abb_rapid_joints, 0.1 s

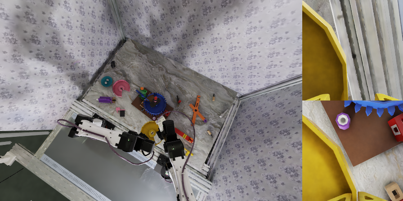R joints 40 71 63 -59 -5 -15, 202 -111 164, 23 32 -92, 83 -56 2, 3. L joints -79 98 94 -74 6 24, 61 -44 182, -6 -22 -97, -98 20 1, 32. Camera 168 -44 942, 20 11 -97, 50 -87 0
T_ROB_R: MoveAbsJ [40.5,71.1,62.9,-58.9,-5.3,-15.1], vmax, fine, tool0;
T_ROB_R: g_MoveTo 3.1;
T_ROB_L: MoveAbsJ [-78.6,98.0,93.8,-74.0,6.3,24.1], vmax, fine, tool0;
T_ROB_L: g_MoveTo 31.5;

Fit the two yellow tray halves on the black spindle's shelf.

T_ROB_R: g_MoveTo 0.0;
T_ROB_L: MoveAbsJ [-78.7,97.7,90.9,-69.8,5.7,23.2], vmax, fine, tool0;
T_ROB_L: g_MoveTo 30.5;
